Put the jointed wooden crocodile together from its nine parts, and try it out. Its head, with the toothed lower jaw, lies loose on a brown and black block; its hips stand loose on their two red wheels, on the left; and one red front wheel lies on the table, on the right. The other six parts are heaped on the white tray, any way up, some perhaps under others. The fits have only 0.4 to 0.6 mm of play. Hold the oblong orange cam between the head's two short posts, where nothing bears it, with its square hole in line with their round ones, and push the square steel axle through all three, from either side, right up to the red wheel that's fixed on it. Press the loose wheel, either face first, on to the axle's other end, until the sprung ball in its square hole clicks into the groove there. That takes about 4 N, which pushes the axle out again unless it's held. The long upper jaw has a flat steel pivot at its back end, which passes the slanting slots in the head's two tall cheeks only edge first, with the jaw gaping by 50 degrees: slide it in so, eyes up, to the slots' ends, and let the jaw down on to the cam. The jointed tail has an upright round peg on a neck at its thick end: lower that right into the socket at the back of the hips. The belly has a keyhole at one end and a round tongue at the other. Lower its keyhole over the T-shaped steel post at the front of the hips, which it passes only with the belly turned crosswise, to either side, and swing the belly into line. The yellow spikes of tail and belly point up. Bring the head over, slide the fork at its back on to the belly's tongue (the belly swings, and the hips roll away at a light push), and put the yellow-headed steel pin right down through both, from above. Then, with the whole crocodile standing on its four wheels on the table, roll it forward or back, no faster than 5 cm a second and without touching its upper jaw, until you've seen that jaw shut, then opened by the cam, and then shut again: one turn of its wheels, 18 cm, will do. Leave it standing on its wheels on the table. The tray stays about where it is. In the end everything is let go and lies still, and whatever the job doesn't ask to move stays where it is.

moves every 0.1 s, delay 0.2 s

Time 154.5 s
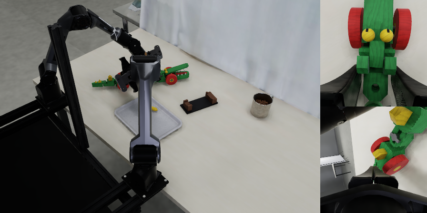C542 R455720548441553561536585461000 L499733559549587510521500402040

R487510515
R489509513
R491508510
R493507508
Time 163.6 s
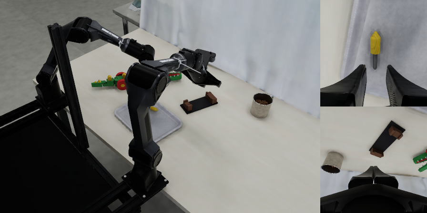C542 R544695494530584545417500556000 L489727510498600501443500418027

R496506500
R496506500
R496506500
R497506500
R497504501
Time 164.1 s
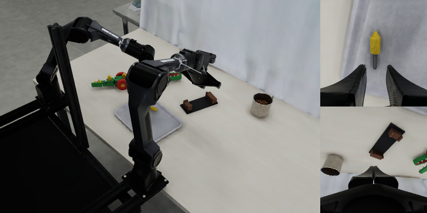C542 R544696494529585544417500556000 L489727510498600501443500418027

R498502501
hold
hold
hold
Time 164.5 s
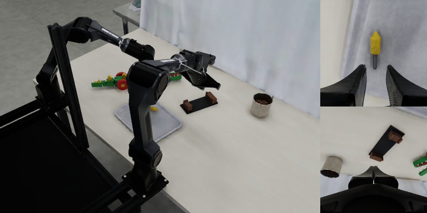C542 R544697494529585543417500556000 L489727510498600501443500418027

hold
L500507502
L499514504
L499518503
L500519503
L501517501
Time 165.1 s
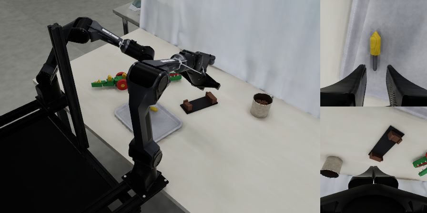C542 R543697494529586543417500556000 L488730511498600501443500418027

L501516501
L500514501
L500513501
L500508501
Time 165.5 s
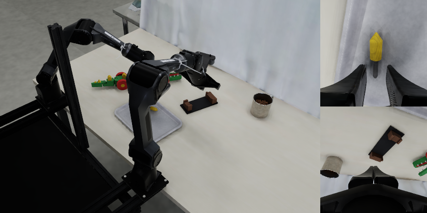C542 R543697494529586543417500556000 L488736511498600501443500418027

L501505501
L501502501500500500474
L500501501500500500474
L501500501500500500488
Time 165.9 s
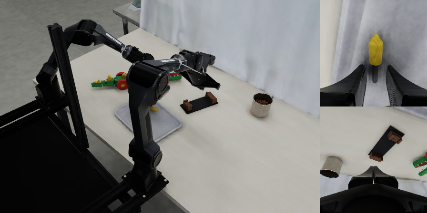C542 R543697494529586543417500556000 L488738511498600501443500418013

L501501501500500500494
L500500501500500500494
L500500501500500500494
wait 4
R492503501501498504500 L500487500
R484506502502495509500 L500473500
R468506507506490516532 L500468494492499500494
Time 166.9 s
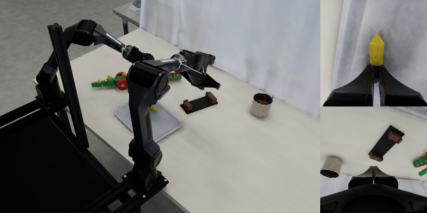C542 R543697494528586543417500555000 L488738511498600501443500418007

R455504511510486522532 L500464488485498499494
R450492518518483525523 L510463479467495493494
R449479525526481525505 L519462471453492488494
R460466528531484519500 L536450479448488478494
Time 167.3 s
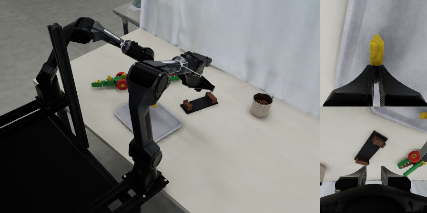C542 R532699497505584554413477543032 L488730510498599488445489417007

R471459528532488513500 L547440489449484470494
R482464526527493508500 L552435508458481466494
R489470524521495504500 L553433522467479465494
R492482520513497502500 L543441528477481471494
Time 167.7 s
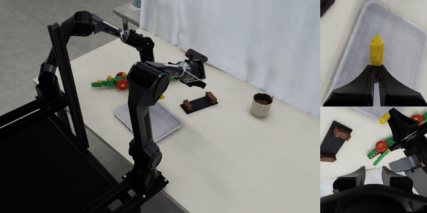C542 R523691507485562577415452521032 L500716507527575440452456424007

R494492517507498502500 L533449529484483476494
R496497511504498501500 L521462522490488483494
R499497507503499501500 L514471515493491487494
R500495505 L508479506496496492494
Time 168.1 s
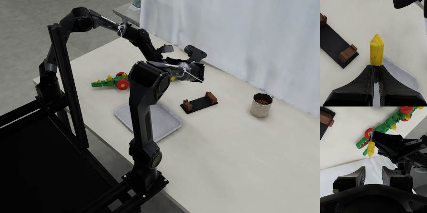C542 R521688512482554582415449515032 L513703518558551436457453423007

R500494504 L504484501497498495494
R500495503 L501486498498500497494
R500495503 L501487497499500497494
R499495503 L501487497
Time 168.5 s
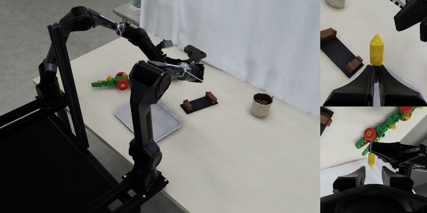C542 R521688512482553583415449515032 L514701520562547437457453423007

R498497502 L501488497
R498498501 L500489497
L500493497
L499497498
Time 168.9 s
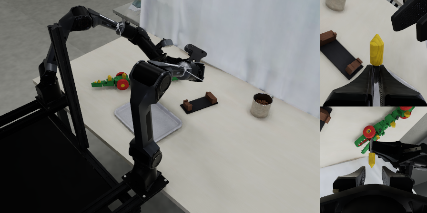C542 R522687513483552583415449514032 L515699520564545438457454422007

hold
hold
hold
hold
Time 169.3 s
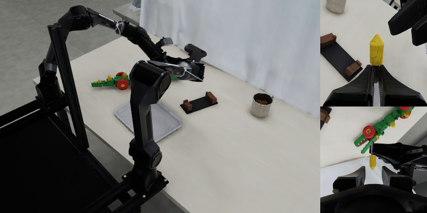C542 R521687513482552583415449514032 L515698520564545438457454422007

R499503506500499499500
R499505512
R498507516
R499508516
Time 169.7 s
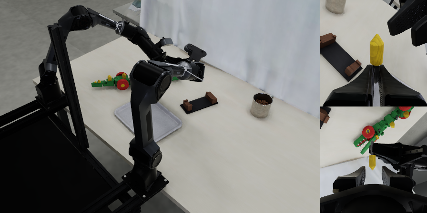C542 R520687515481552583415449512032 L515698519564545437456454423007

R501509514
R502508513
R503507511
R503506510
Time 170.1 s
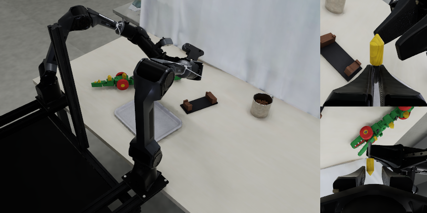C542 R519690519480552583415448512032 L515698519564545437456454423007

R503504507
R503502504
R504501501500502499469
R504501500500502499469
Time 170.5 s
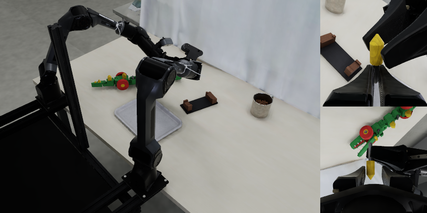C542 R519692522480552583415448512032 L515698519564545437456454423007

R502500500500501499482
R500500500500500499486
R500500500500500499486
R500500500500500499486
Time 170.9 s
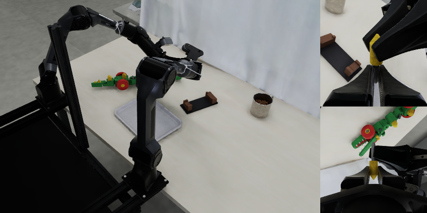C542 R520692522482552583415449513016 L514698520564545437456454423010

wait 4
L501500500500500501530
L501500500500500501530
L501500500500500500521
R502500499
R502500499
hold
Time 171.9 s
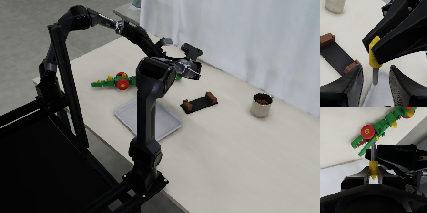C542 R519692522481552583414450512016 L514698519564545437456453423035

hold
L491497502499502502500
L482494504497504503500
L475490511497503503500
L472485517498502502500
L476486516
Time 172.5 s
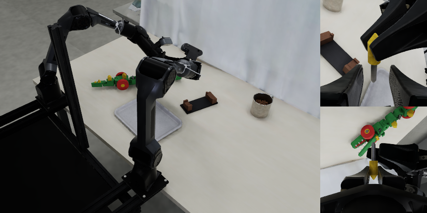C542 R519692522481552583414450512016 L511696521561545435455452425035

L481489512
L487495505
L491498501
L493499499
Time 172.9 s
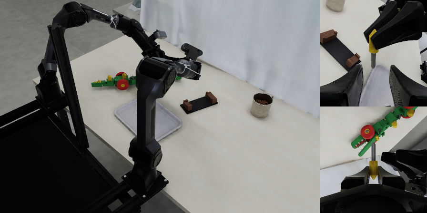C542 R519692522481552583415450512016 L507693525561545435455452425035

L494499499
L494499499
L494499499
L496499499
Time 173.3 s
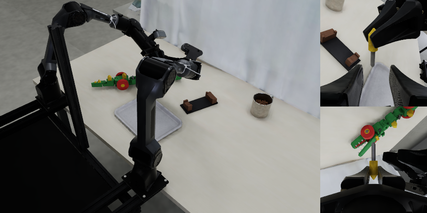C542 R519692522481553583415450512016 L506693525561545434455451425035

L497499499
hold
hold
hold
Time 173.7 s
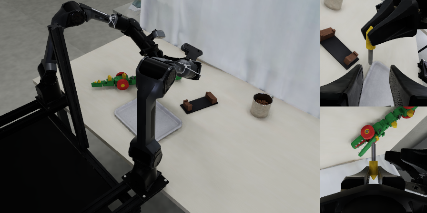C542 R519692522481553583415450512016 L505693525560545434455451425035

hold
R503508502495501496490 L499500509503499499540
R506517504490503492490 L497501517506498498540
R515531511484507482490 L491509533511495498540
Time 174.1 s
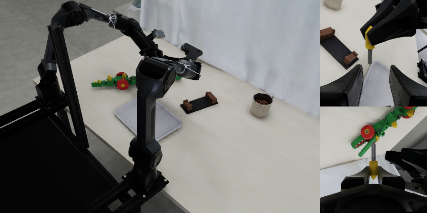C542 R520693522483555582414451515016 L505693526561545435455451425059

R521543519480509473490 L485518544515494498531
R519536537489508466490 L478529553518493499519
R514522553500505462490 L472537557520493501507
R489502564513496467490 L466542554519493504500
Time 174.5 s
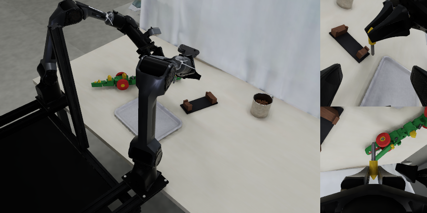C542 R524704528506570571406481527016 L498698539564553445460462417099

R476491562518493475490 L462544551518494505500
R471488549517490485490 L474530534513497504500
R456489544518485492490 L475529527511498504500
R442490543518480496490 L472531524510499505500
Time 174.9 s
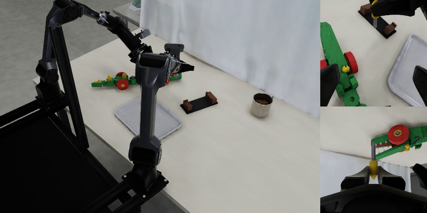C542 R517704545518556581402504519016 L487710554564564458467474409099

R431494539517477499490 L471533520508499506500
R426497532514476501490 L472532518507499506500
R437501522510480502490 L481525512504500505500
R446504515507483502490 L486521507503500504500
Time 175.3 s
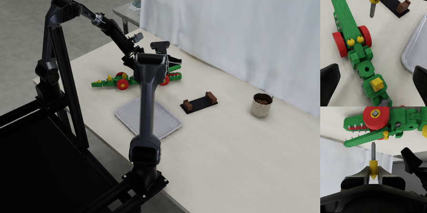C542 R501704555501543590400504500016 L479717558561570463469478408099

R463512508504488502490 L493515504502500503500
R475518504502492502490 L496512502
R486520502501495501490 L499509502
R492520500500497501490 L499508502
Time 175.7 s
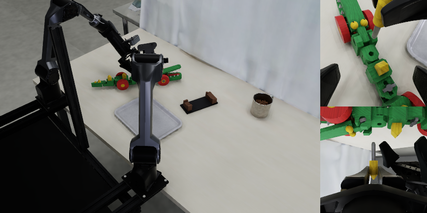C542 R487708559487539591401502485016 L476720560560572464469479407099

R494514500 L499508502
R495508500 L499508501
R495504501 L499507501
R496503501 L500504501
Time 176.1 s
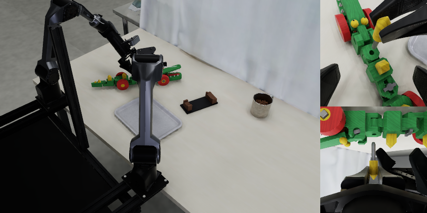C542 R486711558486540591401501484016 L476721560559572464469479407099

R496503501 L500502500
R496503501
R496503501
R498502501
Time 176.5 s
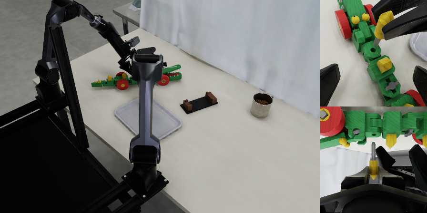C542 R486712558485539591401501484016 L476722560559573465470479407099

hold
hold
hold
hold
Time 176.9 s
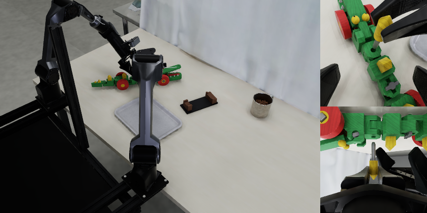C542 R486712558485539591401501483016 L476722560559573465470479407099

R499501500
R499503500
R499505500501500500490
R499507499
R500508499
R501508499
R501507499
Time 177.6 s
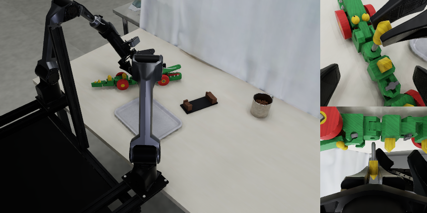C542 R485714559484538591402502482016 L476722560559573465470479407099

R501507499
R501507499
R501507499
R502509498
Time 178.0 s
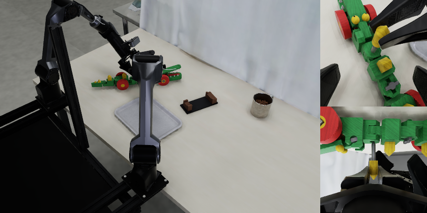C542 R485715559484537591402502482016 L476722560559573465470479407099

R502511498
R502512498
R502513498
R502513497
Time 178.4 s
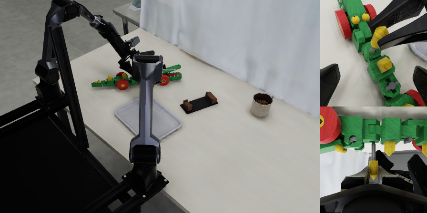C542 R485715559484535592402502482016 L476722560559573465470479407099

R502513497497501501490
R502513497497501501490
R503513497497502500490
R503513496496502500490
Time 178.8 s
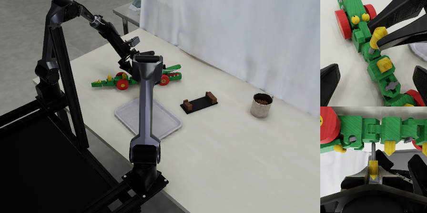C542 R485715559484535592402502482016 L476722560559573465470479407099

R503513496496502500490
R502512496496501500490
R501512496496500500490
R501511496496500500490
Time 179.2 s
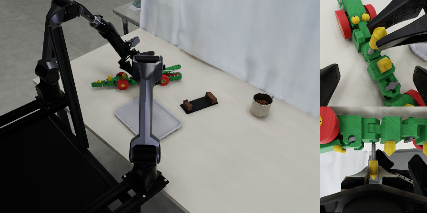C542 R485715560484534593402502483016 L476722560559573465470479407099

R501511497497500500490
R501510497497500500490
R501509497497500500490
R501509497
R501508497
R500507498
R500506498
R500506498
R500505498
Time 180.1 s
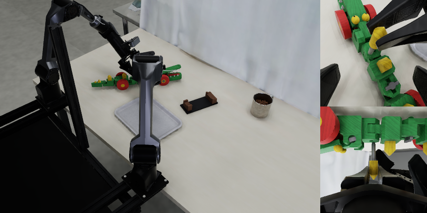C542 R485715560484534593401501483016 L476722560559573465470479407099

R500504499
R500503499
R500503500
R500503500
R500503500
R500503499
R500504499
R500504499
R500503499
R500503499
R500503499
R499506500498500499490
R498510500497500499490
R497513500496500499490
R497517499495501499490
R498519499495501499490
R498520498495501499490
R498519498495500499490
R498519498495500499490
R498519498495500499490
R498519497495500499490
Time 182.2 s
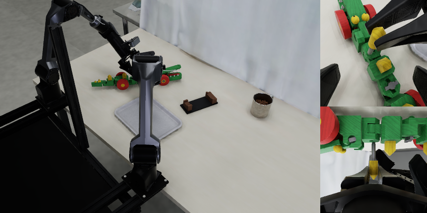C542 R485715560485534593401501483016 L476722560559573465470479407099

R499519497495500499490
R498519497495500499490
R498519497495500499490
R498519497495500499490
R498519497495500499490
R498519497495500499490
R498519497495500499490
R499519497495500499490
R499519497495500499490
R498519497495500499530
R499519497495500499530
R499517497495500499523
R495491503503499499505
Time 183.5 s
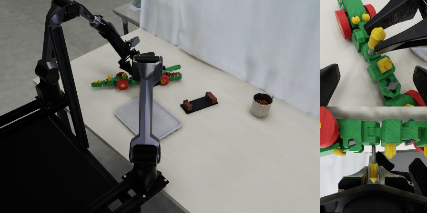C542 R486723558486541590401500485039 L476722560559573465470479407099

R490487504504498499500
R490486504504498500500
R491487504504498500500
R492487504503499500500
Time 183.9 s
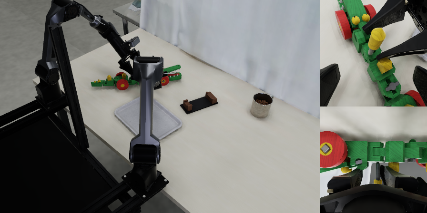C542 R487724558487542590401501485043 L476722560559573465470479407099

R492487504503499500500
R493488503503499501500
R495488503503499501500
R497489503503499500500
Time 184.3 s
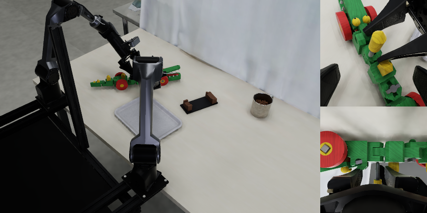C542 R486724558486542590401501484043 L476722560559573465470479407099

R500490503
R500490503
R500490503
R500491503
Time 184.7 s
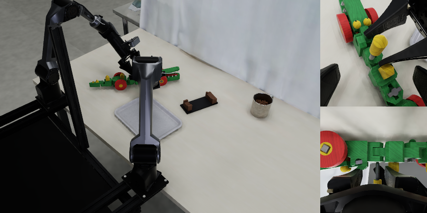C542 R485724558486542590401501484043 L476722560559573465470479407099

R500492503
R501492503
R501492503
R501493503
R501493502
